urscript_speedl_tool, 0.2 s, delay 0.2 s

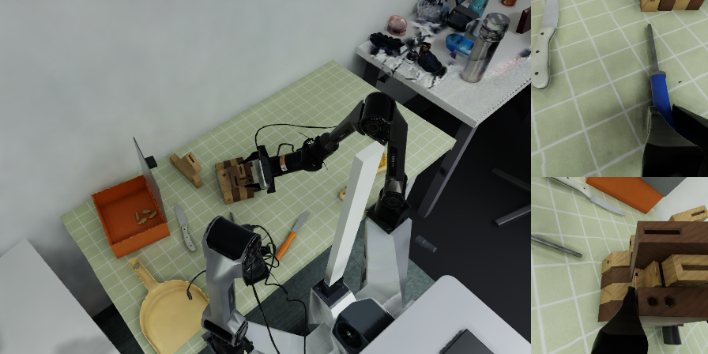R -58 1055 819, -84 52 14, -23 -57 79, 64. L -70 1128 602, -19 73 65, 96 0 28, 17. Camera 1147, 0 79 61, 100 0 0

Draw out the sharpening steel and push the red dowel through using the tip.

speedl(in_tool([0.000, 0.000, 0.000, 0.00, 0.00, 0.00]), a=5) # right
rq_move(122) # right
speedl(in_tool([0.020, 0.001, 0.020, -0.01, -0.03, -0.01]), a=5) # left
rq_move(252) # left
